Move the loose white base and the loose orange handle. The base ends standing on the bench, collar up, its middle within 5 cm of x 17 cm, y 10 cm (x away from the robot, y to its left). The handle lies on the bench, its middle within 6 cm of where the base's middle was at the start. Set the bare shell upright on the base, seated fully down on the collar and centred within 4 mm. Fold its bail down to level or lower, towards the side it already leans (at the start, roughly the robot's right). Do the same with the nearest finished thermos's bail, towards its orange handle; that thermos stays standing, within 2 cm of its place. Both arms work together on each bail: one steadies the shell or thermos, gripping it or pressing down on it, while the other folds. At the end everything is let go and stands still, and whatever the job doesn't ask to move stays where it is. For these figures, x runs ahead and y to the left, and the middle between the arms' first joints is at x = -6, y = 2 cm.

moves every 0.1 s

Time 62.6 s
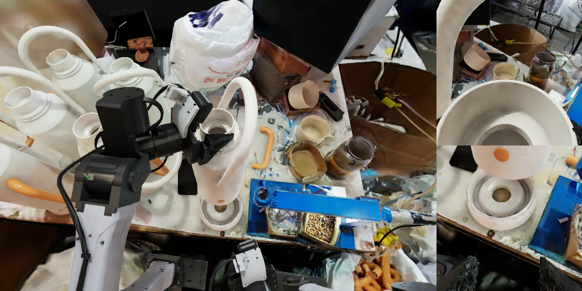C563 R505651252479570568596500529047 L497596313583534544550490414072

L491478470510488497490
L490480468510487497490
L492481473510489497490
L492477470512490496490
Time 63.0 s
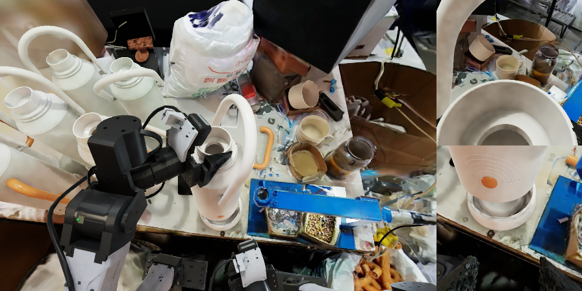C563 R505651252479570568596500529047 L495598304578536551558490419072

L493478472513490496490
L494483476512491496490
L495483480512493496490
L495482486512494495490
